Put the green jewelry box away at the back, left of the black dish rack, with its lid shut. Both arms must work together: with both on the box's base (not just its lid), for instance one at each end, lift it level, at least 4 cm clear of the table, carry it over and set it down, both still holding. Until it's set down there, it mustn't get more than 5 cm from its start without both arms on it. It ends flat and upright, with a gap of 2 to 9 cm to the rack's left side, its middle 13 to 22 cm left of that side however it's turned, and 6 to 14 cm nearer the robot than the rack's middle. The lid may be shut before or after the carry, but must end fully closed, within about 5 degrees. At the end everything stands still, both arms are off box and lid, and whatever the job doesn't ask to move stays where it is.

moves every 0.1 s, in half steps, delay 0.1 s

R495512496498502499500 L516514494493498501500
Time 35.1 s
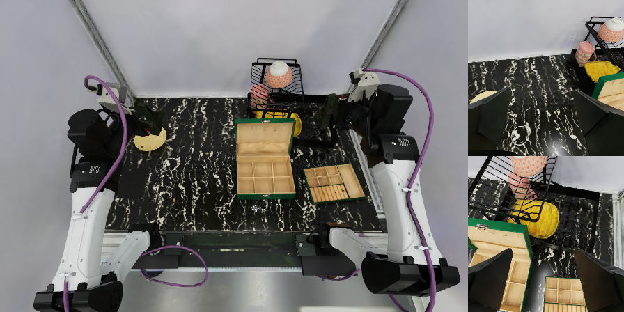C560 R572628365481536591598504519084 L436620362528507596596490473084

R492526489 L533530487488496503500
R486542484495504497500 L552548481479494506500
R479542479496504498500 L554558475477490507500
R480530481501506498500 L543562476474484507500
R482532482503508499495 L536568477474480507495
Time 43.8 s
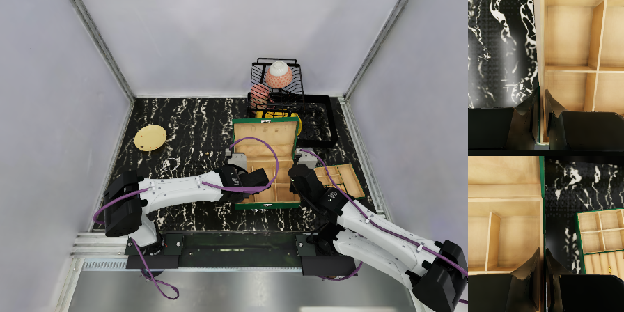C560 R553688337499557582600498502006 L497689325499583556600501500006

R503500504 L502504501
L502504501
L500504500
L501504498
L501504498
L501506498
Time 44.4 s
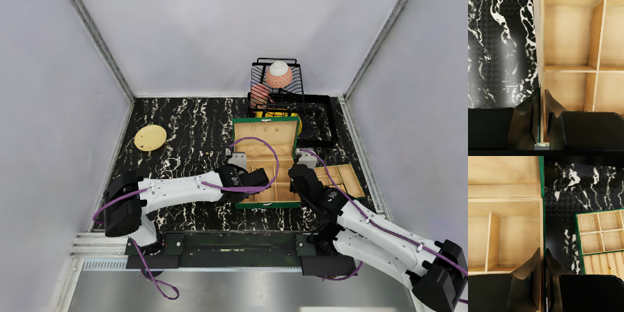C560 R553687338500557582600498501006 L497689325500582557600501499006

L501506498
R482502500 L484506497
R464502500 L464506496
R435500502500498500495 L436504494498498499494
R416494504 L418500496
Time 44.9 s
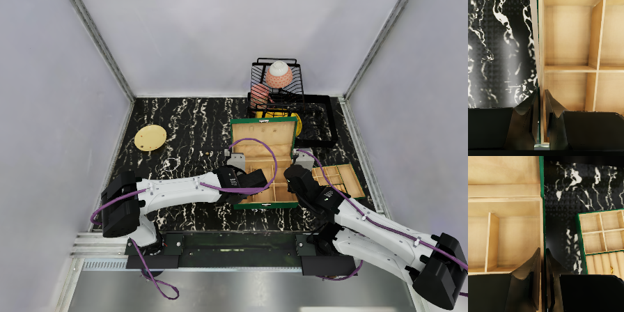C560 R550688338501557582600496501006 L495689325499582557600502499007

R424494501 L423498498
R424496501503500504495 L422500500498498499493
R426498502 L423502503
R425502503 L421506502
R420500508499500502495 L419506503495496496493
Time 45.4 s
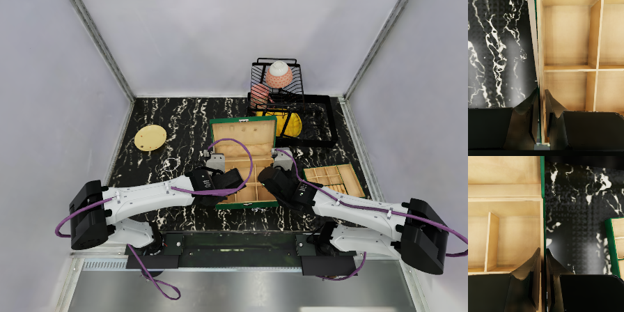C560 R533687339498556583600497504006 L478688324497581558600503500007

R422502509 L420508505495496496493
R429502510 L426510506494496495493
R429504514498502499495 L428510511494498495493
R432504520 L431510518494498495493
R437504525498502499495 L436512522494498495493
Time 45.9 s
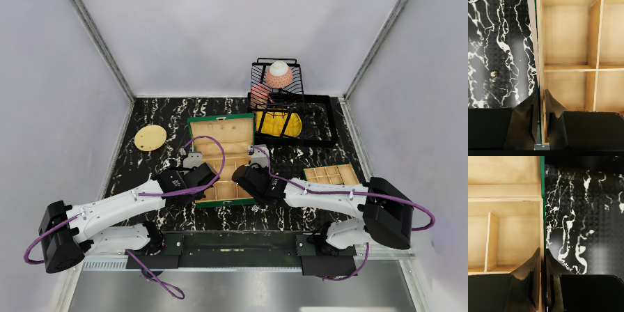C560 R515687342495556583600498507006 L460687326495581558600504503007

R442504536499500497495 L442512532495498493493
R449504546 L449512542495498493493
R455504551499498497495 L456514545494498490493
R462502564 L468512556494500490494
R471502573496496494495 L479512566496504489494
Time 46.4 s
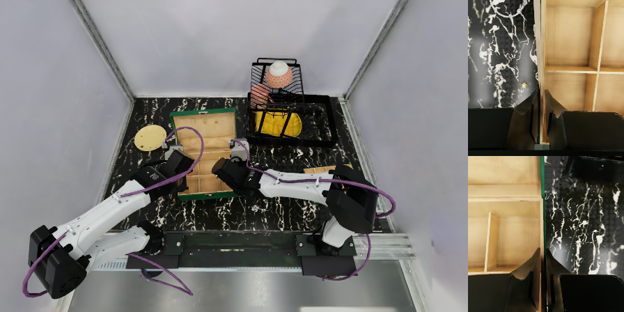C560 R499688350493555583600500508006 L444687333491581557599506508006

R478500578496496494495 L486512571497504488494
R483500585496494494495 L493510579497504488494
R486496589497494496495 L496502585498506490494
R489492590499494497495 L499498589500506491494
R492490594499494497495 L502496592501506489494
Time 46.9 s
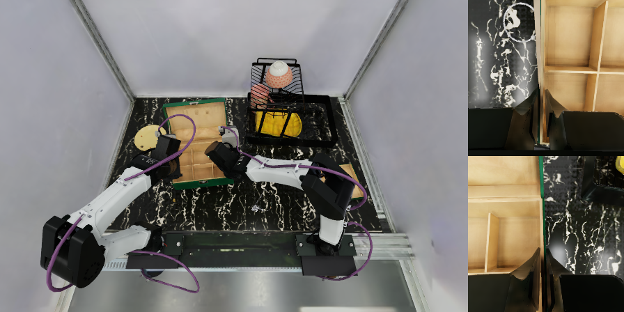C560 R492690365492556582599499510006 L438689346489583555599505511006

R494490595500494496495 L502498592501504489494
R495490593500494496495 L505498591501504489494
R497490594500494496495 L507498595501504489494
R498490595499494497495 L508498593502506487494
R498488590499494497494 L509498591502506487494
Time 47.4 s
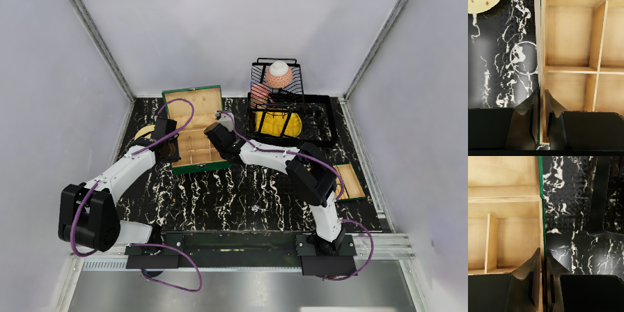C560 R488690383491556582599499512007 L434689362487583555599506514006

R498488590499494497494 L509500591502506487494
R501490589497494496494 L511500592502506487494
R502490588497492496494 L512500590500506487494
R504498580497494496494 L513506582500506487494
R506502565497494496494 L516512568502506487494
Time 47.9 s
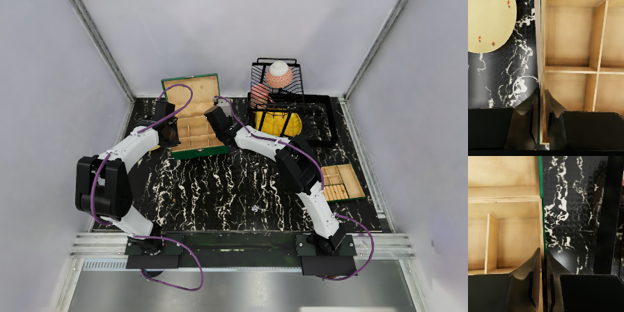C560 R485691401490556582599499513007 L432690379486583554599506515006

R505506549497494496494 L516514554500506487494
R506506538497494496494 L517514544500506487494
R508500535499496497494 L518510540502508487494
R510492525499494497494 L521504530503508486494
R509494518 L520504523504508487494
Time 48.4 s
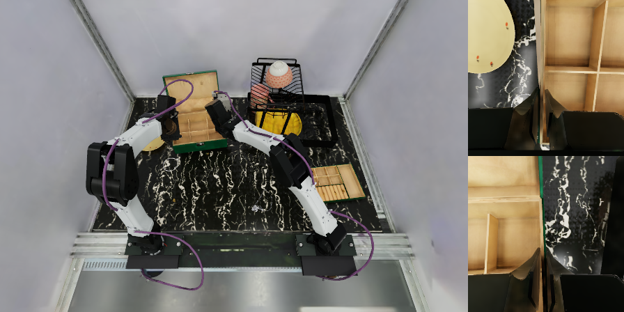C560 R484694409489557581599499514007 L430693388486583553598507516006

R512496512 L522506519503508486494
R511500514 L522510519504508487494
R511504514 L521516521504508487494
R510506516 L520516523504506487494
R508504515 L518514522504506487494
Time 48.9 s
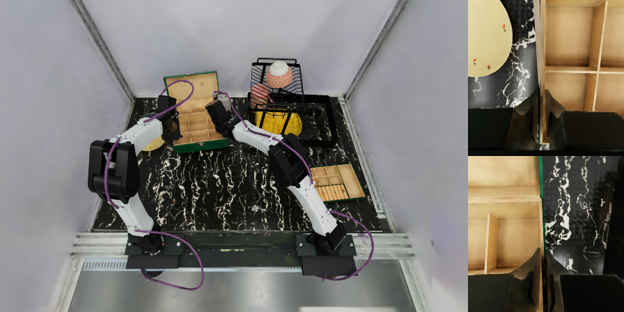C560 R484696410489558581599499514007 L431695389486584553599506515007

R506500514 L519510520504506487494
R507494512 L518504518506506487494
R505490512503494499494 L517500515506506487494
R505488512503494499494 L517498515506506487494
R505488512503494499494 L517498515506506487494
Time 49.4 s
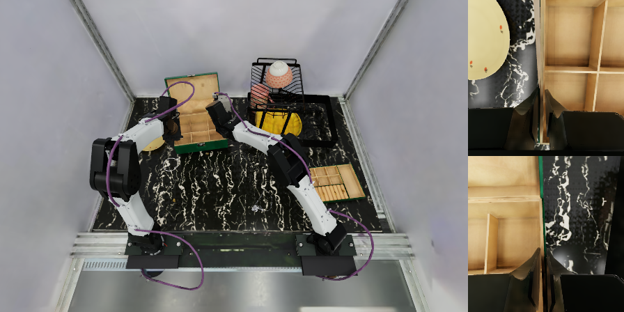C560 R484698411490558581599499513007 L431697389487584553599506515007

R505488512503494499494 L517500515506504487494
R505490509 L514500511505504489494
R503492504 L512500508503502490494
R500494500 L509500504501500494494
R497496496 L505500503
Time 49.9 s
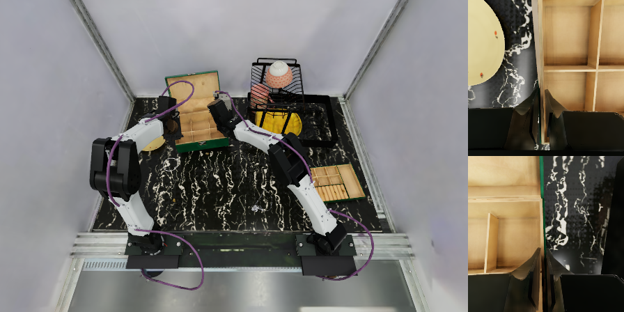C560 R485697412489557582599498515007 L432697391491583555599503513006

R497496496 L505498503
R499496497 L505498503
R497496496 L505496503
R497496496 L505496503
R497496496 L504496502
R497496496 L504496502
R497496496 L504496502
R497496496 L504496502
R499496497 L504496502
R501496498 L504496502
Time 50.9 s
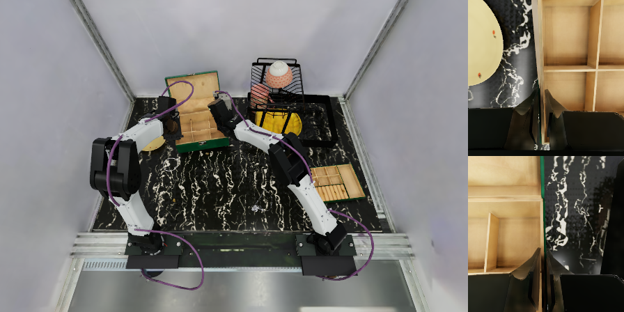C560 R485697413488557581599497516007 L432697391491584554599502513006

R501496498 L504496502
R501496498 L502496501
R501496498 L502496501
R503496499 L501496503
R503496499 L501496503
R502506501 L502508505
R500518504 L500522509
R502530505 L500534509
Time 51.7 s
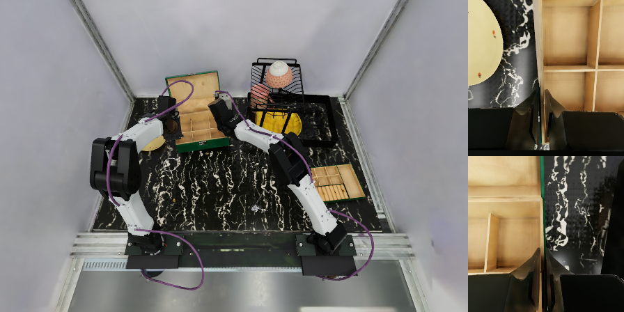C560 R485698413488557581599498516007 L432697391492584554599501513006

R499538506 L498542508
R496544507 L495544506
R492546507 L491544505
R490550506 L490544502505498504494
R488552505 L488544501505498504494
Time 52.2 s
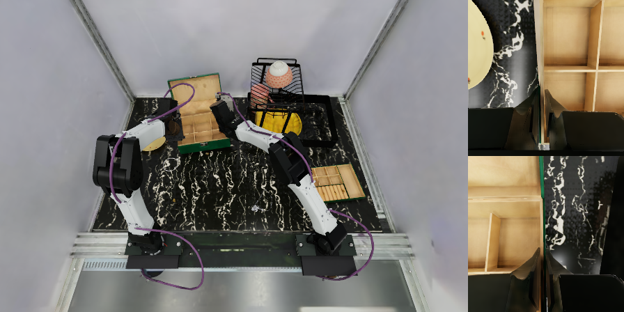C560 R487700413489558581599497515006 L434702392494584554599499512006

R488554507 L488544501504498506494
R485554508 L487544500502498505494
R485546508 L485538499502498505494
R485544504 L487536496501498507494
R484534501499498502523 L486526491499498506522
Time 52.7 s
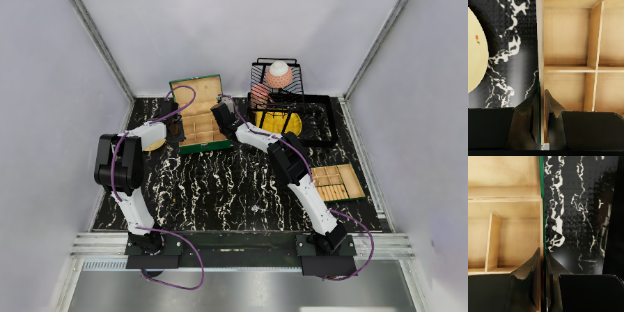C560 R488703414490557582599497514006 L434704393495583556599498512006

R484526501499498502523 L486516489497498505522
R484504497502498501521 L485492490496498507520
R493494488499498497500 L477474482492494507500
R496480476504498497500 L470446492498502504500
R498460468508498497500 L465430494504512500500
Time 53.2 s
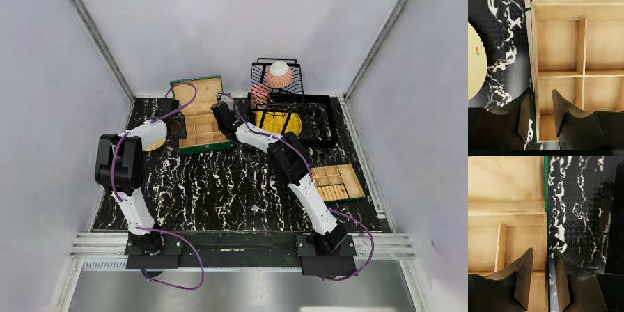C560 R486699416488552584599500514028 L436700397496580560599497510027

R499464457512500497500 L460432500510522498500
R498478454513500495500 L454438511515528496500
R498514463507500495500 L457470506508522497500
R500534464504500493506 L461478517511524496510
R504542464502500492506 L465476527514528494510
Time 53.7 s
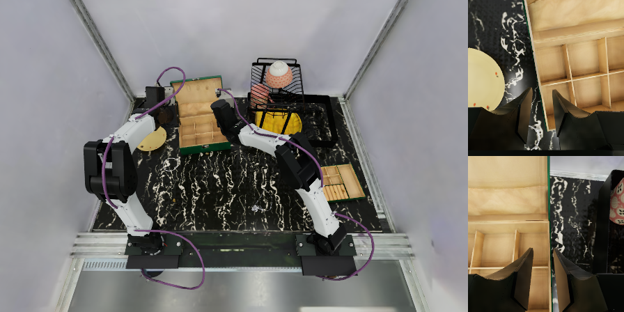C560 R486684411486539591599502514029 L434683403509571570600493494028

R506546465498500490505 L468482524513522495507
R501538465495500493500 L464480538516524494512
R497534465494500495500 L465490545517528493512
R501542467490500493500 L469506536510522494509
R501558465488498492500 L465514545512526493512
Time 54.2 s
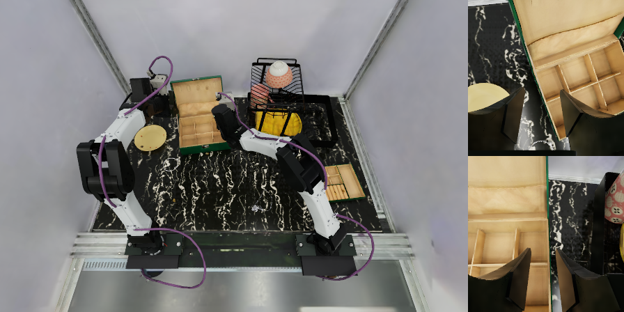C560 R487683408487535593599501514034 L431671412526558578596491475048

R501568465486498491500 L466520548512530493512
R503582466486498491500 L467518559519536489520
R501588470486498491500 L464518565521536488512
R500576473486498491500 L470528539512526490508
R498578477488498492500 L478532536512528490512
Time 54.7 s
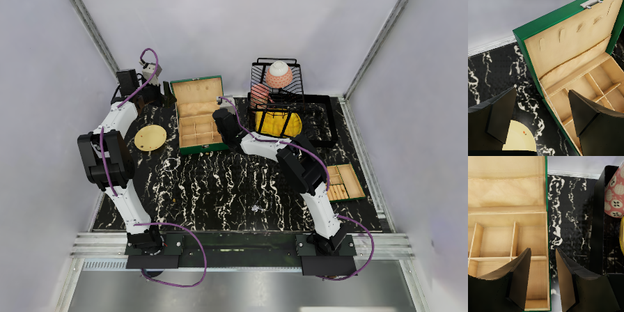C560 R487685405487535593599500514034 L427666424544543579589492455071

R497584479488500492500 L482534531512528490512
R500590478486500491500 L481536531512524490509
R500588478485498490500 L476548526510522489500
R500590478484498488500 L475554519507520490500
R500590478484498488500 L477550520509520491500
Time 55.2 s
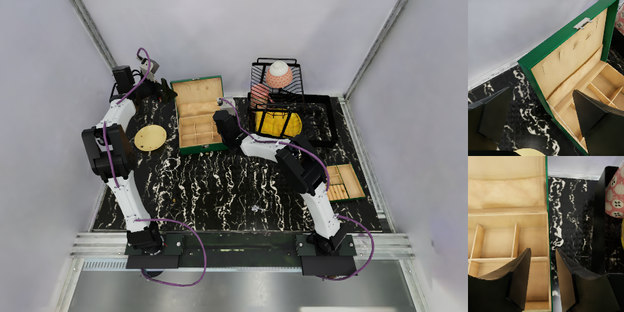C560 R487685405487532594599502513034 L428664432559529575579495439083

R500590478482498487500 L477548515506516492500
R500592478482498487500 L477552511504514493500
R501594476482498487500 L479554507502514492500
R502590479482498487500 L479558507502514492500
R504582482484498488500 L477564507503514490500
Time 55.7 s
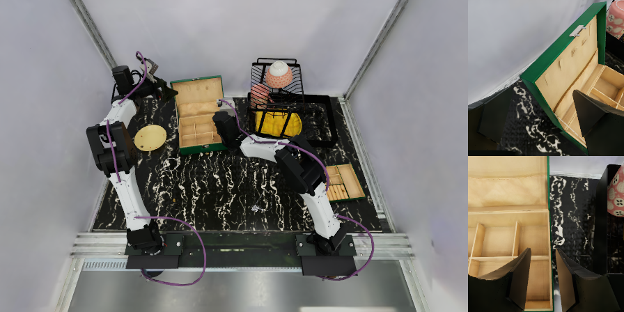C560 R487688404486533593599501514034 L430663436570519569570501429083

R505556489488500492500 L476564504500508491500
R504522495493500496500 L471560499493504492500
L470552497487498494500
R499488502 L470550494485494495500
R498486504 L467554495483492494500
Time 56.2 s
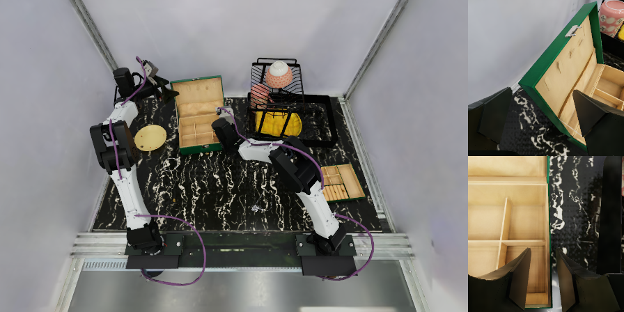C560 R488698402488541591599496514034 L431664437576512564563506423083

R496486505 L467558495481492493500
R496486505 L470558494481492493500
R496486505 L480556495483494494500
R496486505 L494542495487498496500
R497486505 L504516497494500499500
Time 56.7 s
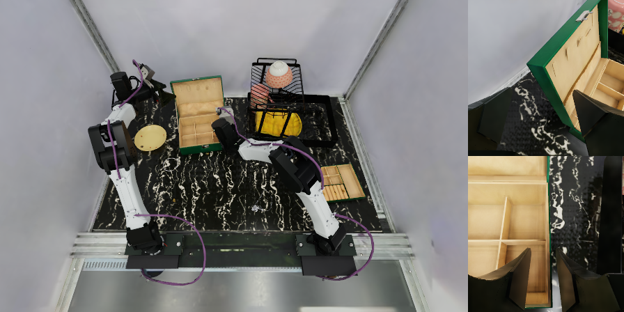C560 R488698402488541590599496514034 L426670437574514565566500425083

R498486504 L505498498
R498486504 L505494498
R498486504 L505492498
R498486504 L504492500
R500488504 L503492499
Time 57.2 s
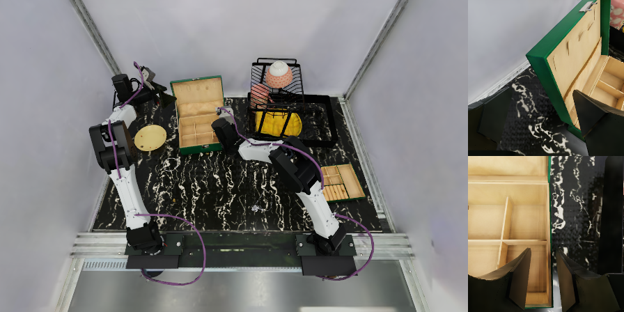C560 R487698402488541590599497515034 L426673437574515565566498425083

R501490503 L500490500
R502492501 L499490502
R502492501 L499488502
R502494501 L499488502
R500494500 L499488502
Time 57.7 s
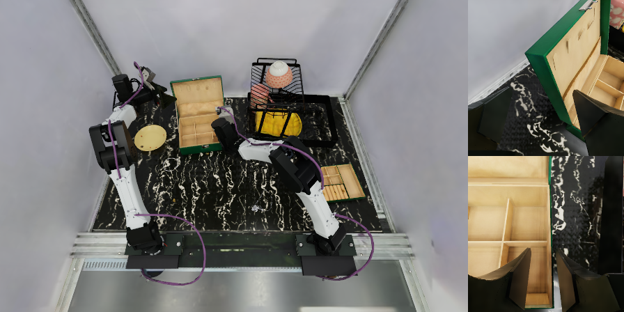C560 R487698402488541591599497515034 L426673437574516565566497425083

R500494500 L499488502
R500494500 L499488502
R502494501 L499488502
R500496500 L499488502
L499488502
L501490503
L499490502
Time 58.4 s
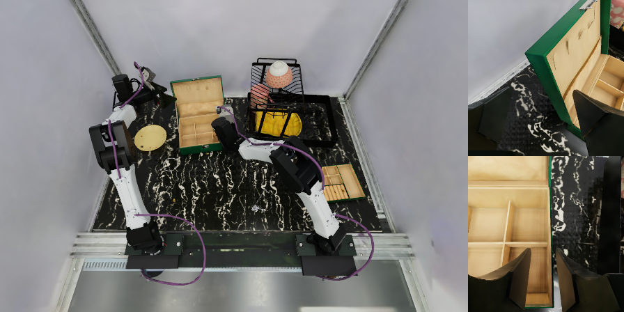C560 R487697402487540591599498515034 L426673437574516565566497425083

L500490500
R508508502 L514492513
R514512503 L526496524
R513512502500500500466 L550504535
R507512499500500500466 L571526541
R507512499500500500478 L570544516488502497500
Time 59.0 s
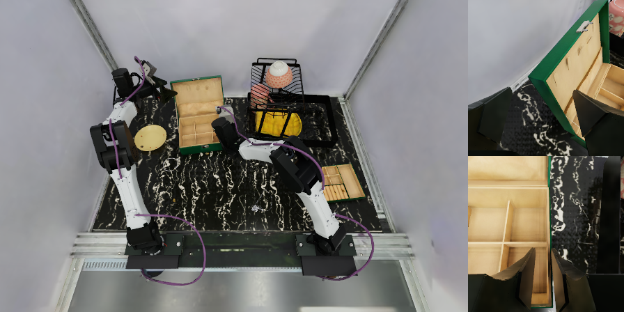C560 R488697402488540591599497514014 L429665440574513566566505425083

R502512496 L558558490483500494500
R500512496499498502495 L531556468481498493500
R499512493499498502495 L516534454483496494500
R499510493 L515510438484500492500
R500510491 L516504430482502491500
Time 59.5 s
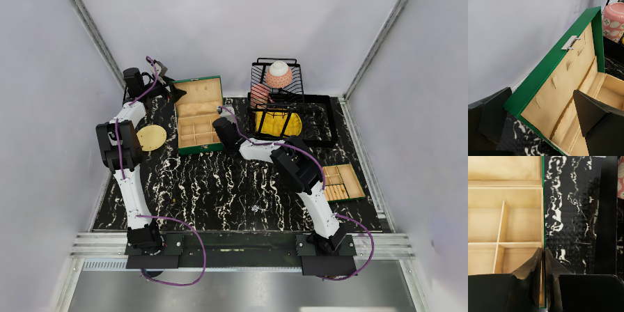C560 R488697402488540591599497515006 L438665438573513567567506426084

R501510494 L518504422483504494500
R503510495 L521504417483504494500
R504510495 L524508409481504498500
R504510495 L526510406482504500500
R504510495 L527518413481504502500
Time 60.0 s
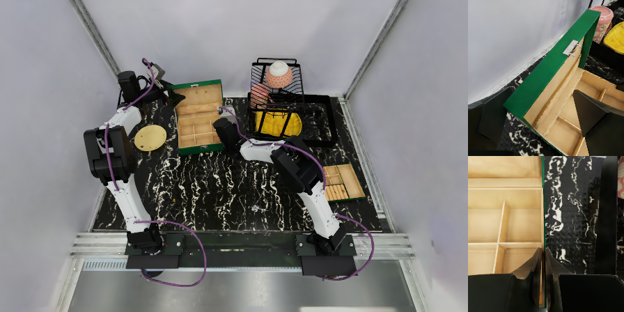C560 R488697402487539591599498515006 L440659424573516567567503426084

R504510497 L526524419482504505500
R504506497496500498540 L524530436485506504500
R504500497496500498540 L524536447486506502500
R504474497496500498535 L522540455486506502500
R504448495 L523544458486506502500
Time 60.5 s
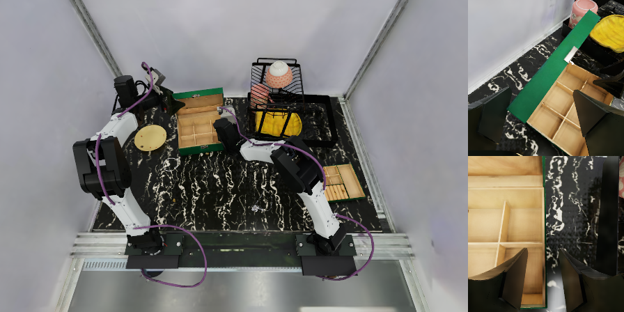C560 R488697402487539591599498515044 L442657412572521567568503426084

R505418489 L523546458486506502500
R503394486 L523546458486506502500
R499396488 L522544464485506499500
R502406474 L523548458484506501500
R503422453 L525554450484506501500
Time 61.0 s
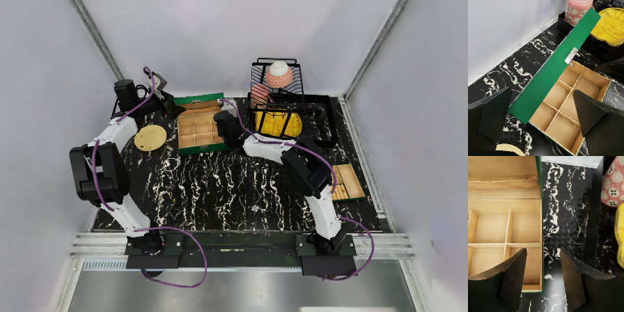C560 R490684400486540591599499515046 L443658407571524566568504426084

R504444446 L525556448483504503500
R506450432498502495500 L526564442481504502500
R514458427497504492500 L526570437480504504500
R519476434496506489500 L522572442480504504500
R517478442496506489500 L521582439479504506500
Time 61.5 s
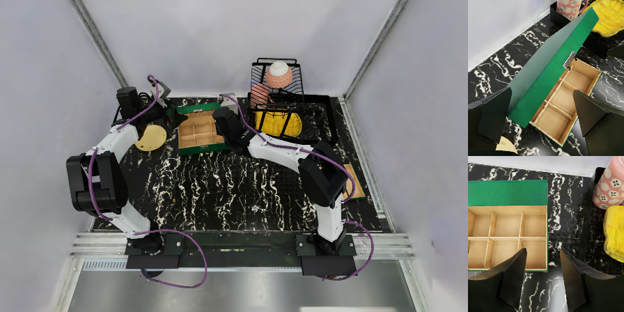C560 R489670390484538591599501517046 L446661398571528565567504426084

R516482448495506491500 L522590437479502506500
R518496464496506489500 L519606434479502507500
R516506477496506489500 L519612434480502508500
R512512488498506490500 L514608449485500508500
R511516492495506491500 L509602458488500505500
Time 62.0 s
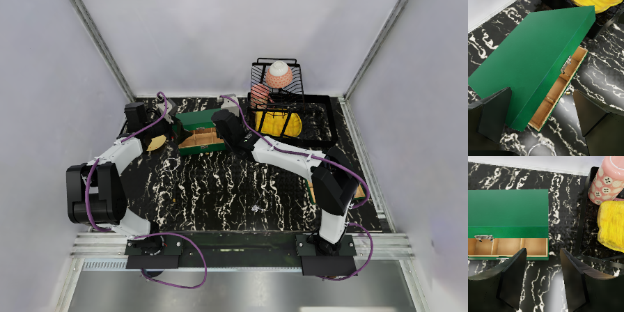C560 R490665383484538591599501517046 L449674386570536561566500425084

R508514493497506492500 L506586474494500504500
R508512493497504492500 L504574482
R505508494499504493500 L504564491
R502508496 L506564492
R501506498 L504556495
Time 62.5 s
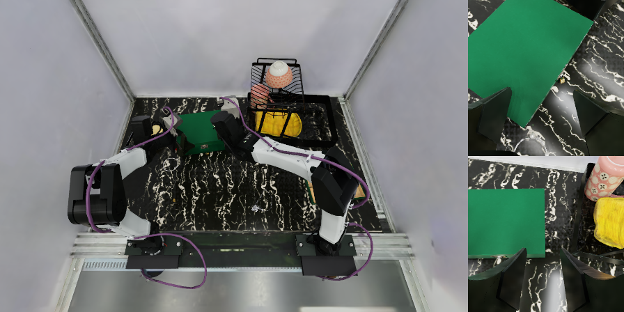C560 R491666382487539591599499515046 L450684380569539561566500425084

R499504502 L504550495
L505526494494502499500
R498502504 L504508491493502501500
R496502503 L501482480491502500500
R496502503 L500454473493502501500
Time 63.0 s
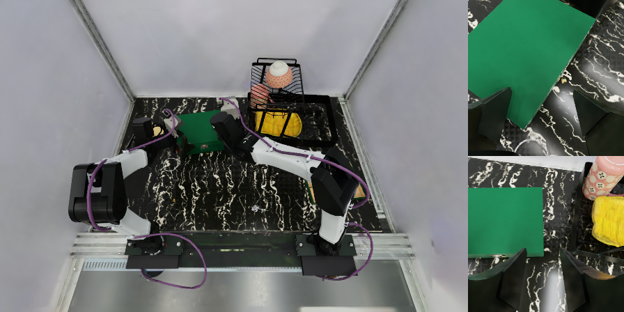C560 R492666382488539591599497514046 L450685380569539561566501425084

R496502503 L501454476
R496502503 L495460464492502498500
L492484456486500497500
L492494452483502498500
L492498461486502497500
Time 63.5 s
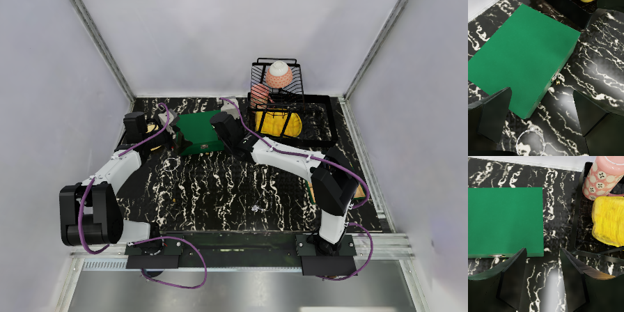C560 R492666382488539591599497514046 L450672375569538562566504425084

L492502465486502497500
L493510468487502496500
R497496501 L494510471487504496500
R499494502 L495510473489504495500
R499496502 L499514475489504495500
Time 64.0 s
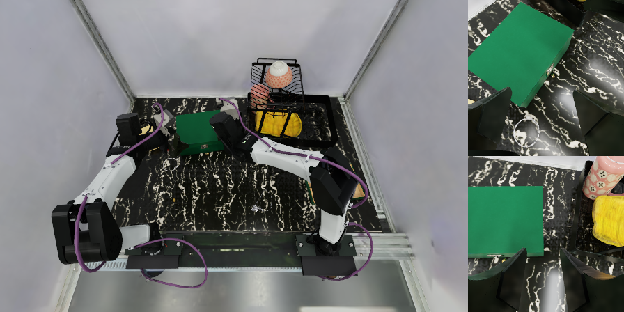C560 R492667382488540591599497514046 L448667370567539563567504426084

L500514478489504495500
L501514476489506495500
L500516478487506494500
L500520482487506494500
L502522487487504494500
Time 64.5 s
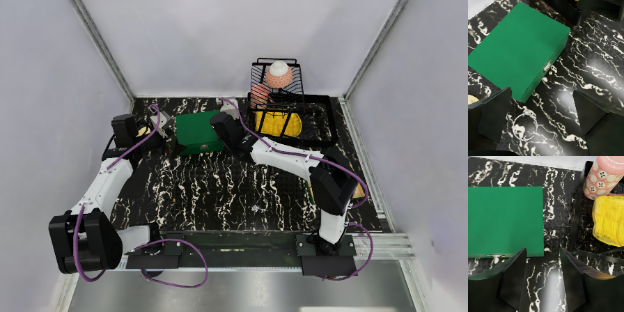C560 R492667382488540591599497514046 L447665367567539563567504426083

L504520491490504493500
L505520494492504494500
L504520495492504494500
L504522495490504493500
L504524497489504495500
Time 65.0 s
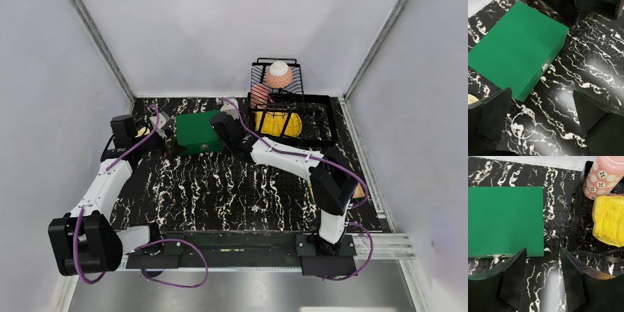C560 R492667382488540591599497514046 L447665366568539562566504425083

L502522496491502496500
L502518496493502496500
L502510496
L501506498
L501506498
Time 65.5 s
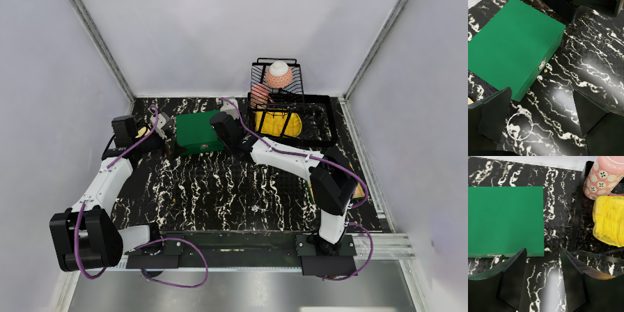C560 R491667382488540591599497514046 L447667366570540560565500424083

L500504500
hold
hold
hold
hold
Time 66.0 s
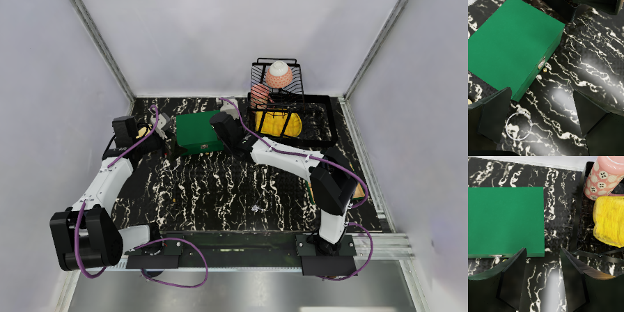C560 R491667382488540591599497514046 L447668365570540559565499424083

hold
hold
hold
hold
hold
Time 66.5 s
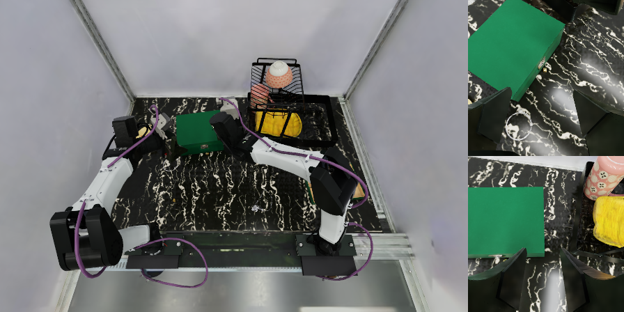C560 R491667382488540591599497514046 L447668365570540559565499424083

hold
hold
hold
hold
hold
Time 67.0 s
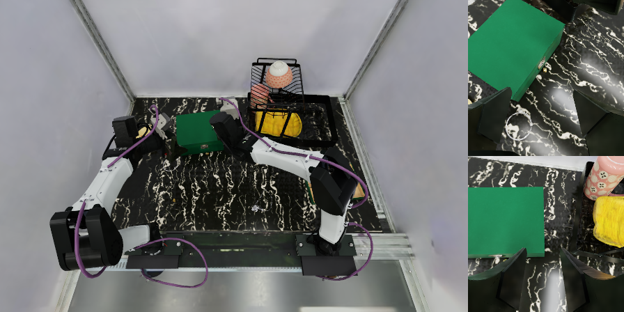C560 R491667382488540591599497514046 L447668365570540559565499424083

done
